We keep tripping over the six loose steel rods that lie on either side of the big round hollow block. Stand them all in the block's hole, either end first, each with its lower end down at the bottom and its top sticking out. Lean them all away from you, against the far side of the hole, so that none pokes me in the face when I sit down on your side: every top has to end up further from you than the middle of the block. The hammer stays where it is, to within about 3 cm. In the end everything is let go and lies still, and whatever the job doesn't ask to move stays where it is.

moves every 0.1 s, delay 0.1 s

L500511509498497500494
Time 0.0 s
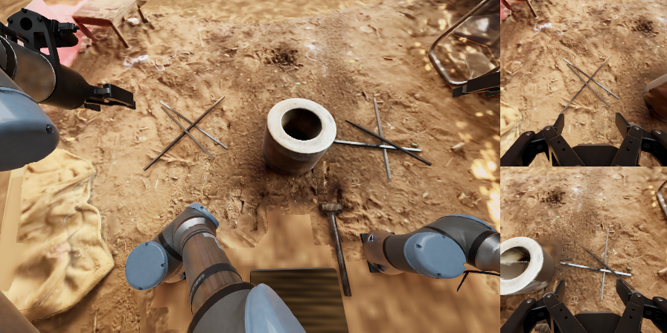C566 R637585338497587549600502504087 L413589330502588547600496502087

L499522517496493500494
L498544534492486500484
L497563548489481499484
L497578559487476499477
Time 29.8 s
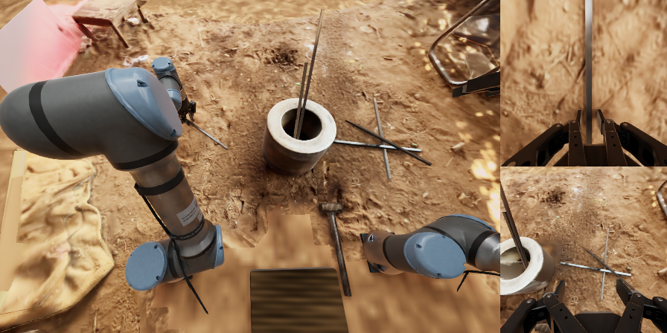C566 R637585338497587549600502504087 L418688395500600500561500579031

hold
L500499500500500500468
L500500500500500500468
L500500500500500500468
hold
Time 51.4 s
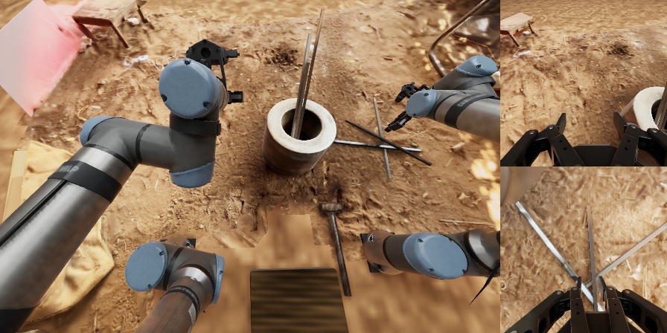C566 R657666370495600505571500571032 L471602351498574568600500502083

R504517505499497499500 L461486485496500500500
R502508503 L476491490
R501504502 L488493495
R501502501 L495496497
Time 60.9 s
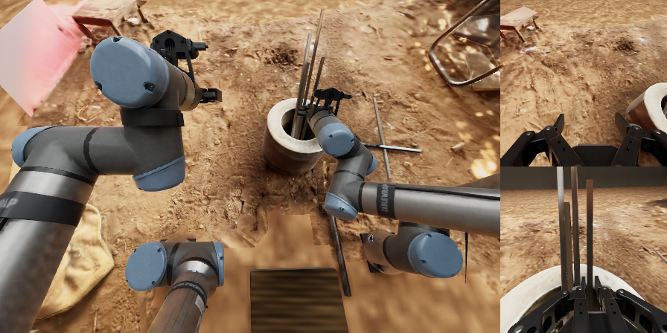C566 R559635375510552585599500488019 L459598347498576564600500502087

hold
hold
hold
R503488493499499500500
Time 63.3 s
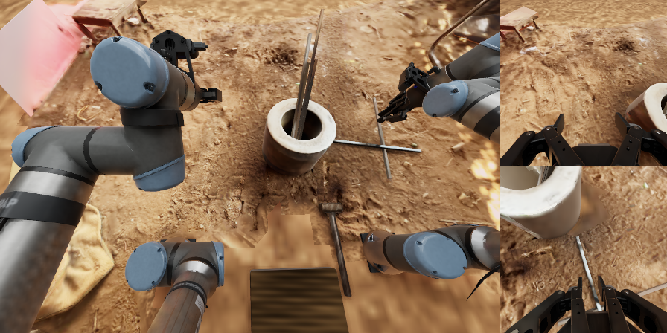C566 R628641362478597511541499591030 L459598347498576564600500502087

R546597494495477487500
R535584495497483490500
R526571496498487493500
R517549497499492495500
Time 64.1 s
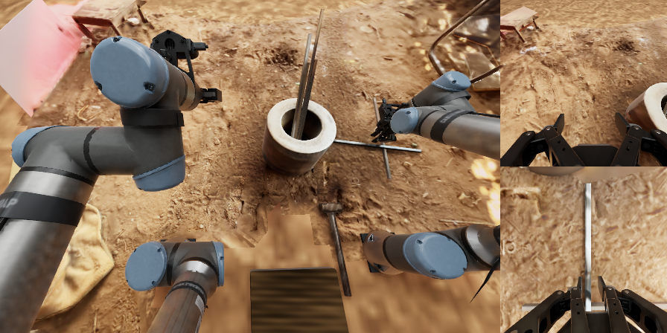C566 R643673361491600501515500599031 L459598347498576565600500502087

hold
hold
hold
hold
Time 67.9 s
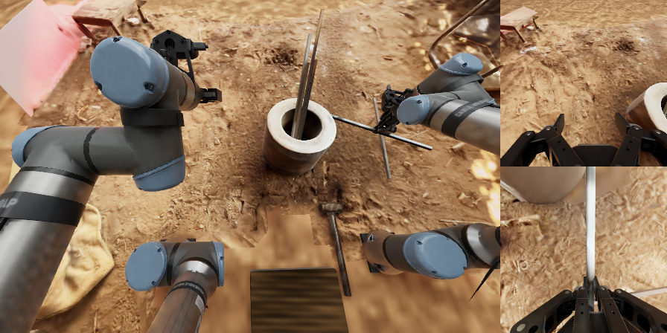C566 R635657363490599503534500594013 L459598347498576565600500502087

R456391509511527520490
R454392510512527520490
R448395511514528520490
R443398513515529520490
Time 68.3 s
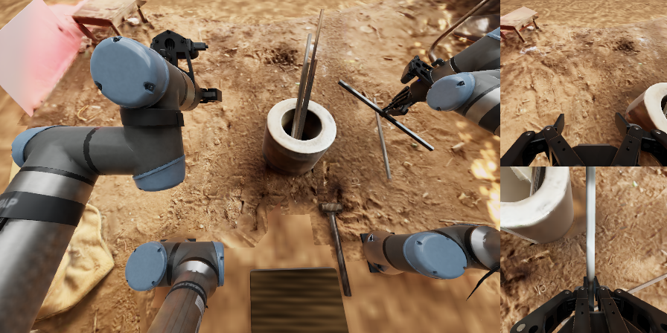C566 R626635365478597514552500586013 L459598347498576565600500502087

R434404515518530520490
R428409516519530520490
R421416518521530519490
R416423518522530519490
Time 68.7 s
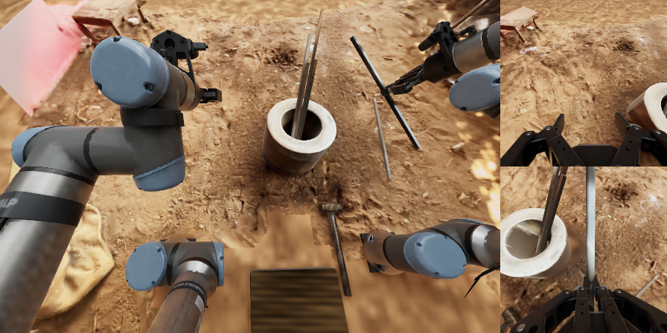C566 R610609369468588536573499568013 L459598347498576564600500502087

R410430519524530517490
R406436520525530516490
R402442521526529515490
R399447521527529513490
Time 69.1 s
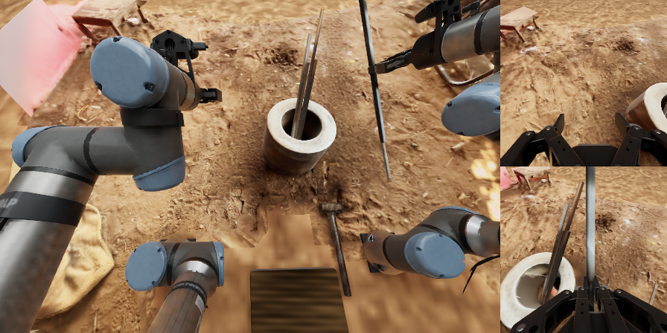C566 R589592374470575559588498547013 L459598347498576564600500502087

R397453521527528512490
R395459520527528510490
R400465519526526508490
R405469517525524506490
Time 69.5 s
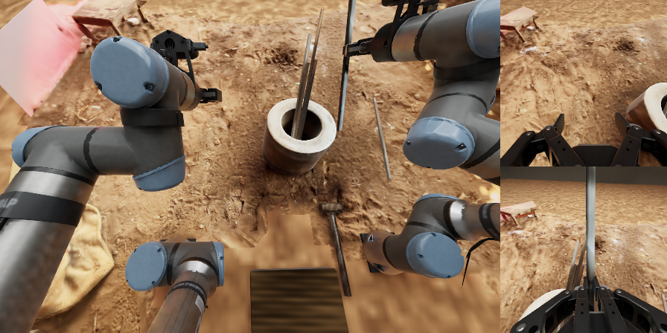C566 R564581380481557580597498525013 L459598347498576564600500502087

R419476514521519504490
R432482511517516503490
R454488507512511502490
R471492504507507502490
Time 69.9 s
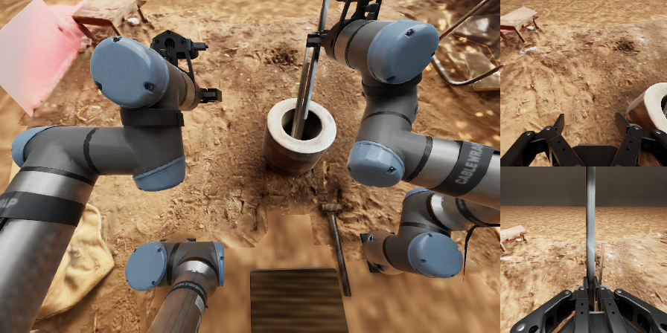C566 R544576384494541591600499507013 L459598347498576564600500502087

R485495502504504501490
R492496501
R497497501
R498498500
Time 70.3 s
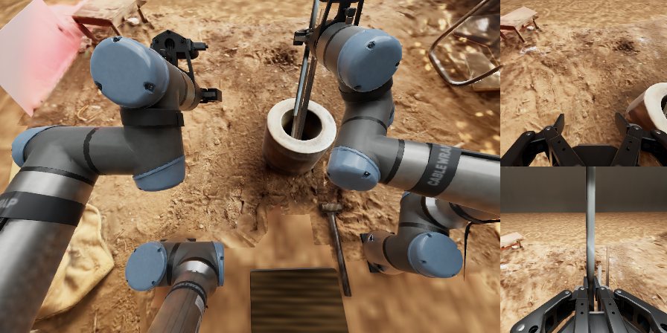C566 R539574385498537593600500503013 L459598347498576564600500502087

hold
hold
hold
hold
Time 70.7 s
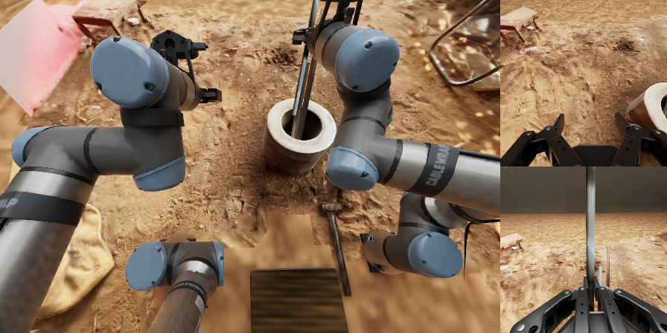C566 R538574385498536593600500502013 L459598347498576564600500502087

hold
R501516499499501500490
R502531499498502500490
R502558497496503500490
R503580495495505500490
R503596492494505500490
R503605490494506500490
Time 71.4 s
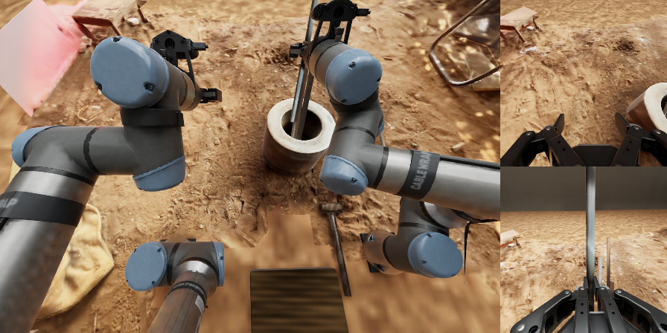C566 R539585384500539592600500500013 L459598347498576564600500502087

R503606487493506500490
R503605485493505500490
R502592485494504500490
R502580484495503500490
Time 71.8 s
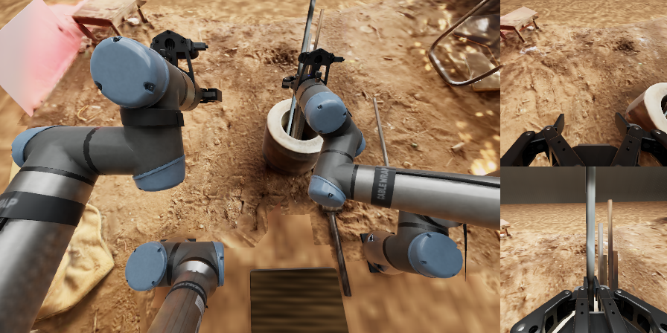C566 R539610382504544590600500495013 L459598347498576564600500502087

R501564485496502500490
R501551486496501500490
R500539488497501500490
R500529490
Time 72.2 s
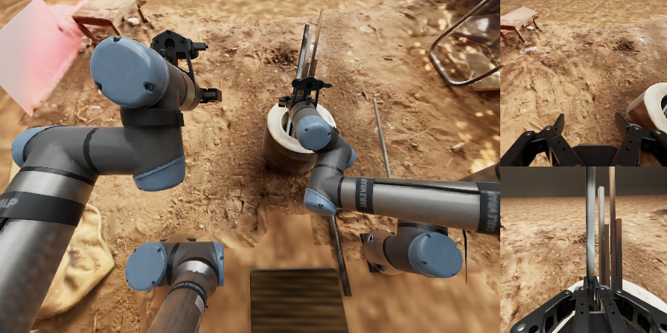C566 R539627378506547588600500493013 L459598347498576564600500502087

R500520493
R500513496
R500508497499500500514
R500505499499500500505
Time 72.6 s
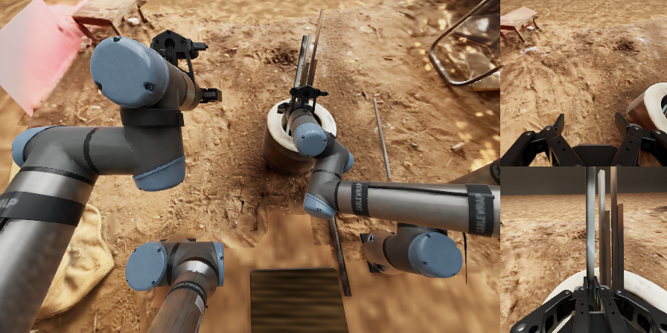C566 R539632376507548587600500493013 L459598347498576564600500502087

R500503499499500500505
R500503499500500500505
R501502500
hold
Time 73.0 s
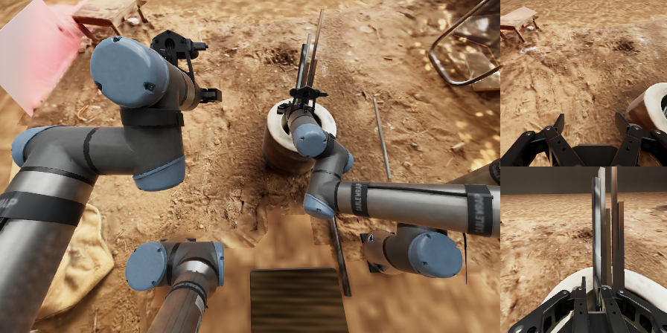C566 R539633376507549587600500493018 L459598347498576564600500502087

hold
hold
hold
R504489494499500500500
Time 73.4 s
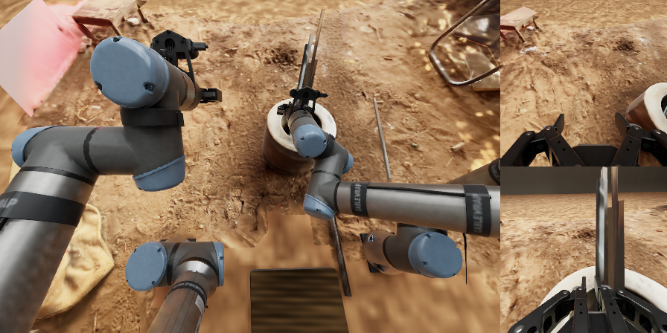C566 R539633376506549587600500493018 L459598347498576564600500502087

R507478488
R529466483494500501500
R550458480490501501500
R574461484485501502500
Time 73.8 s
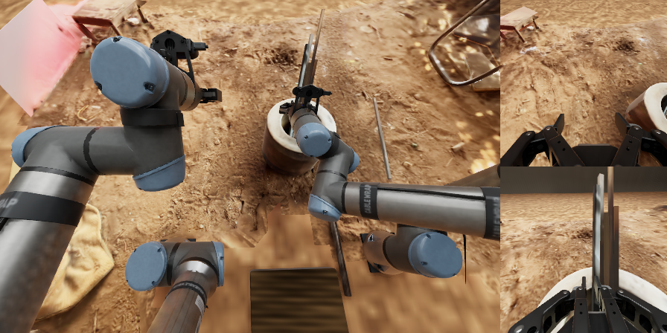C566 R541631374507549587600500493018 L459598347498576564600500502087

R592466488482502502500
R604476495479502502505
R610483499478502502505
R613490503478502502507
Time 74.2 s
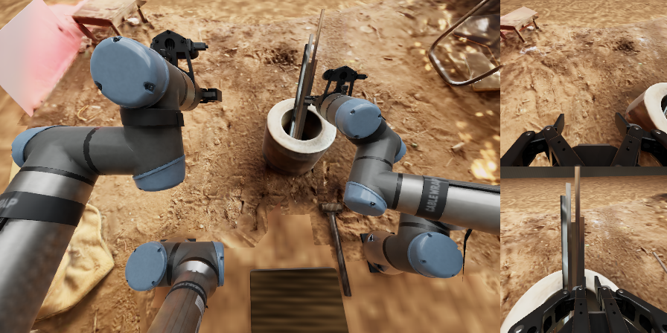C566 R562621371507562578600500491018 L459598347498576564600500502087

R614494506477502503507
R614498508478502503500
R614502510478502504500
R613509511478502504500
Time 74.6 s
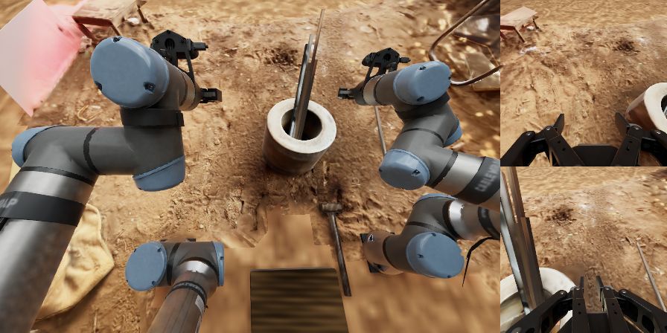C566 R589620373508576565599499489025 L459598347498576564600500502087

R613514511478502504500
R610524511478502504500
R608532511479502503500
R604543510480501503505
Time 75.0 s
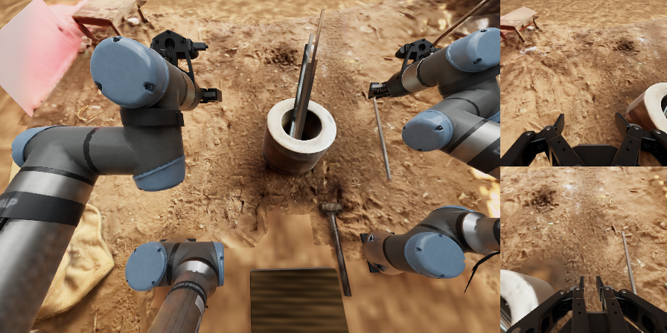C566 R617624376507587549599499488025 L459598347498576564600500502087

R601551509481501503505
R594562508482501503506
R589570507483502503506
R581579506484502503500
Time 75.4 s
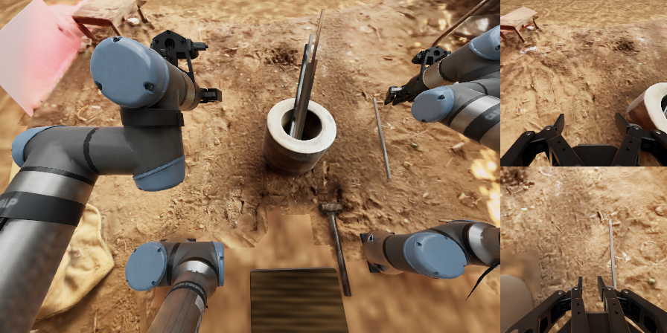C566 R641636379505594534599499487030 L459598347498576564600500502087

R574586506485502503500
R563587504488501503500
R554586503489501503500
R542574502492501502500
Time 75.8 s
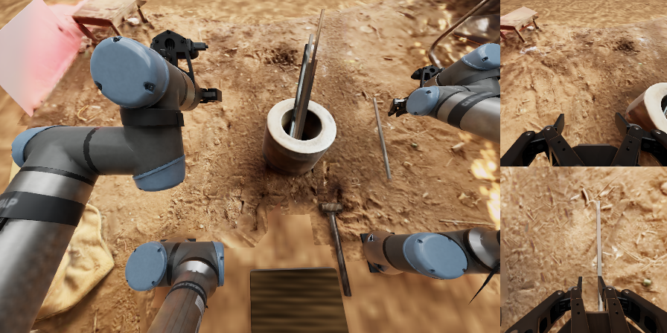C566 R659656380504597522599499486031 L459598347498576564600500502087

R532563502494501502500
R521543501496501501500
R512527501
R506514501
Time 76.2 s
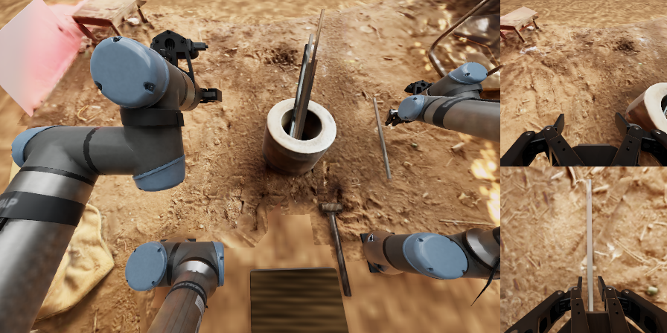C566 R668672380503599516599500485031 L459598347498576564600500502087

R503506501
R501502501
hold
hold
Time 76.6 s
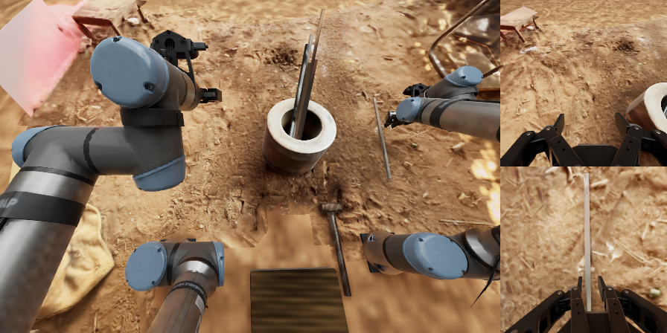C566 R669675380503599515599500485031 L459598347498576564600500502087

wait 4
R499506499495499501500
R499513499489499502500
R499522499486499502500
R499530499484500502500
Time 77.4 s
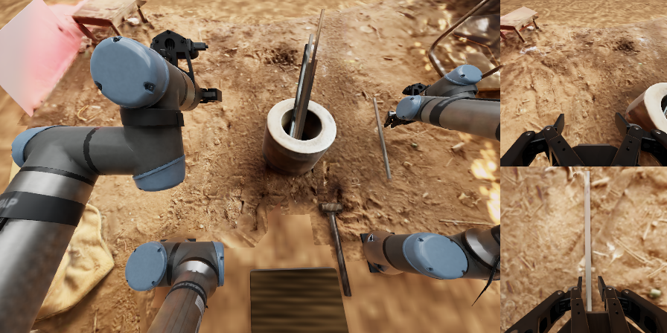C566 R669675381502599512599500485031 L459598347498576564600500502087

R500532499488500502500
R500532499492500501500
R500528499495500501500
R500525499
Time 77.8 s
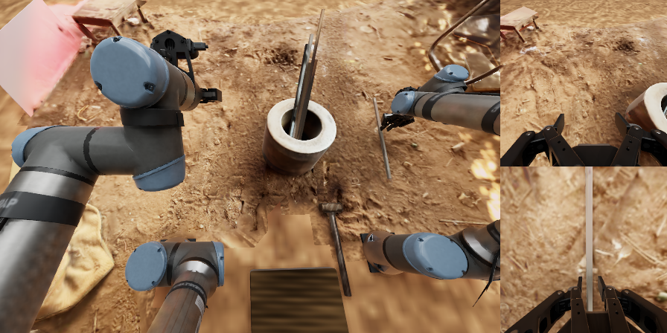C566 R668682380500600501599500485031 L459598347498576564600500502087

R500518500
R501512500
R501508499
R501505499
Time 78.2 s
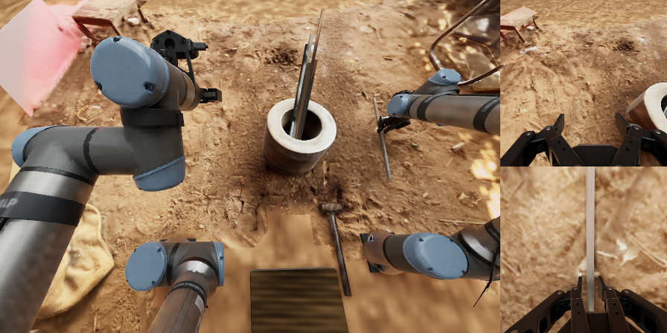C566 R668687381500600500599500485031 L459598347498576564600500502087

R500503499
R500503499
R500502499
hold
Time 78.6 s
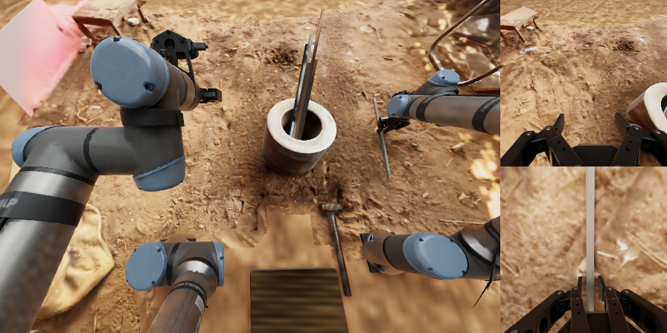C566 R669687380500600500599500485031 L459598347498576564600500502087

hold
hold
hold
hold
R500500500500500500469
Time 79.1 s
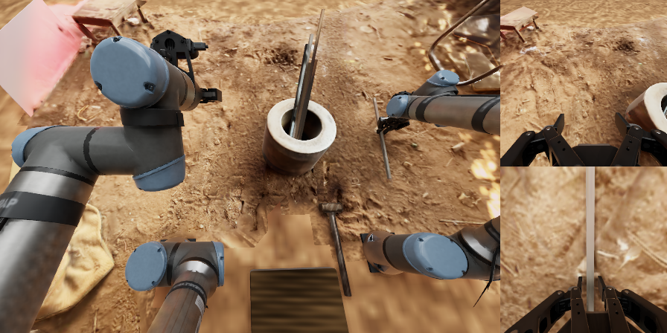C566 R669688380500600500599500485031 L459598347498576564600500502087

R500500500500500500469
R500500500500500500469
hold
R500500500500500500484
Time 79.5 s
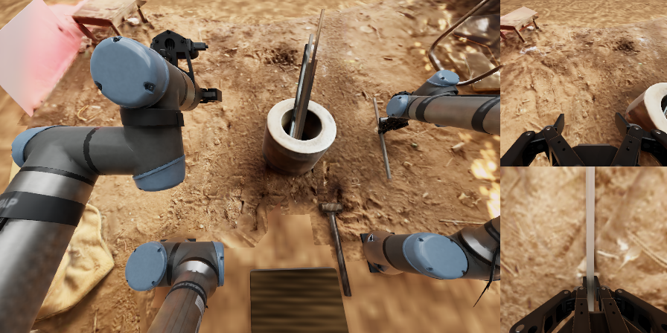C566 R669688380500600500599500485014 L459598347498576564600500502087

R500500500500500500488
R500500500500500500488
R499490500501500500488
R498481500
R491459500503500499490
R484440501506499499490
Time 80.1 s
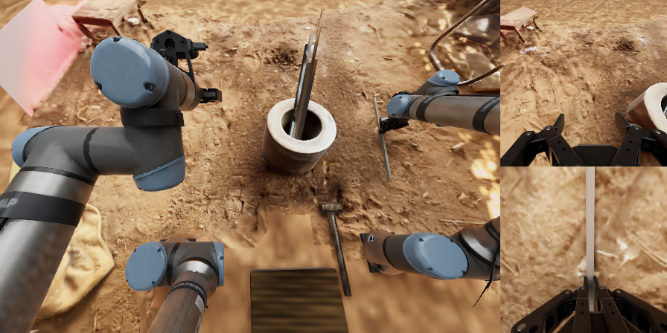C566 R668686380500600500599500485012 L459598347498576564600500502087

R474421503509499498490
R466409503512498498490
R458403502515498498490
R452400502516497498490
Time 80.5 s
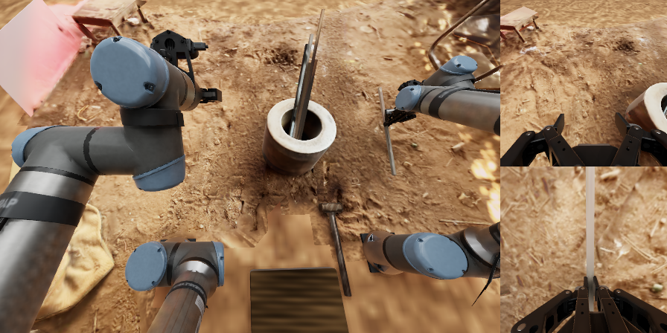C566 R663670381501600506599500486012 L459598347498576564600500502087

R448399502518497498490
R445399502519497498490
R443400501520497498490
R442400501520497498490
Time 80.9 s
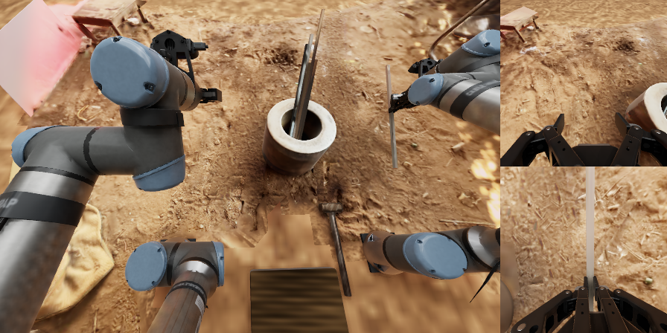C566 R651646381502598520599500489012 L459598347498576564600500502087

R439402501521497498490
R436404501522497498490
R431406502523497498490
R427409502524496498490
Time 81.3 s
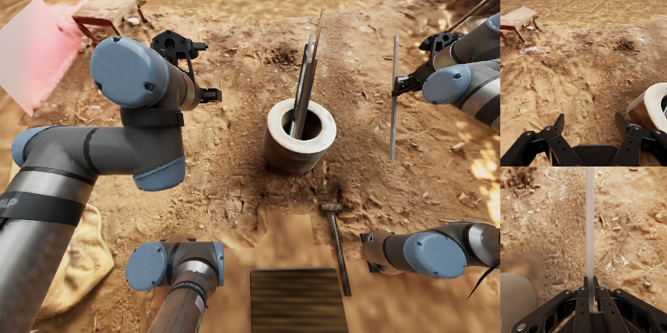C566 R636623382504593536600500491012 L459598347498576564600500502087

R422413503525496499490
R418417503526496499490
R413422503527496499490
R409427502528496500490
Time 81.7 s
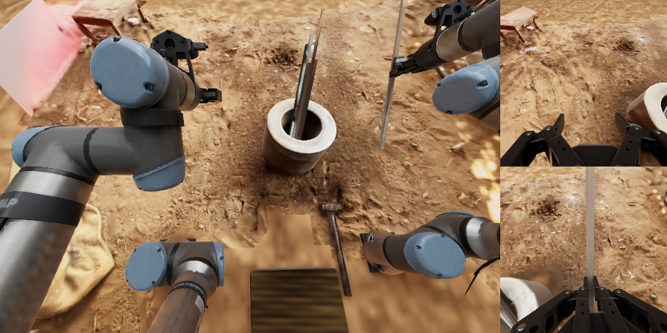C566 R618603383504584554600499494012 L459598347498576564600500502087

R404433502529496500490
R401439501530496500490
R398446501531496500490
R396450501531496501490
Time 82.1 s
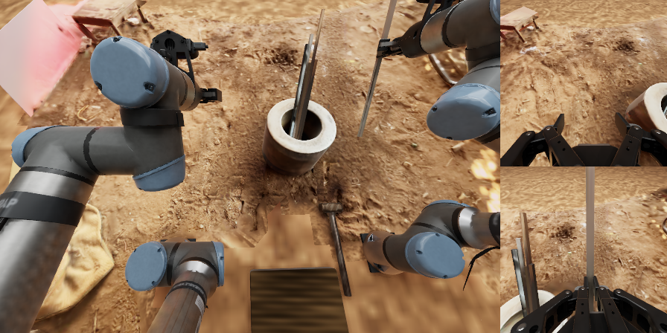C566 R595587384502569573600499498012 L459598347498576564600500502087

R400458500529496501490
R404465500527497501490
R418474499523497501490
R432480499519498501490
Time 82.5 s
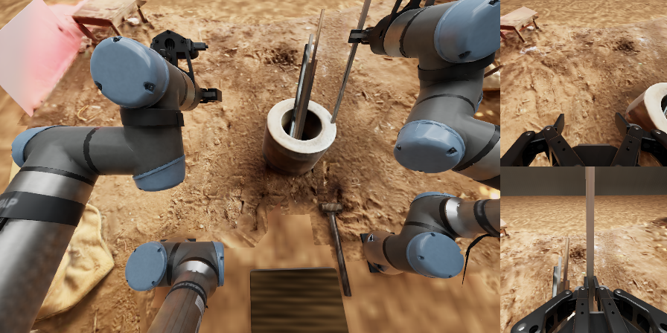C566 R571576385499549587600499501012 L459598347498576564600500502087

R453487499513499501490
R471492499508499501490
R484495499505500500490
R492497499
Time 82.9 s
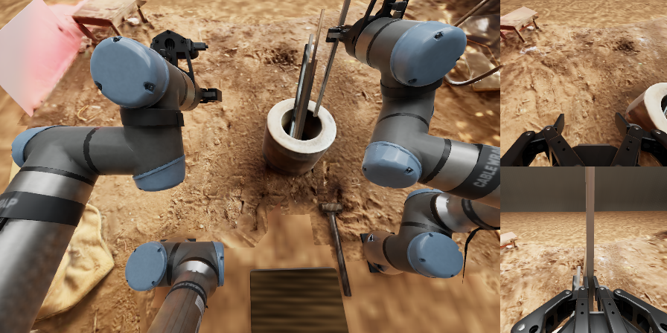C566 R558573385498537593600500502012 L459598347498576564600500502087

R496497500
R498498500
hold
hold
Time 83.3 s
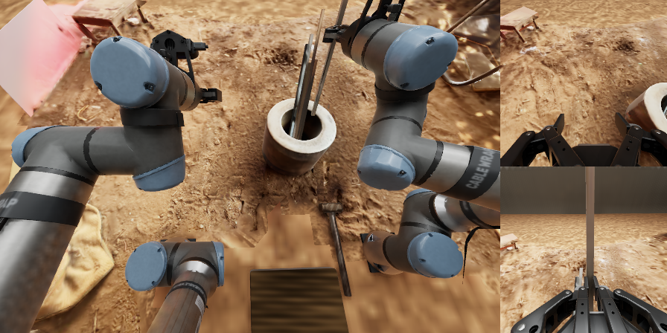C566 R557572384498536593600499502012 L459598347498576564600500502087

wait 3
R503516499499501500490
R504532498498502500490
R507558495496504500490
R509580494495506500490
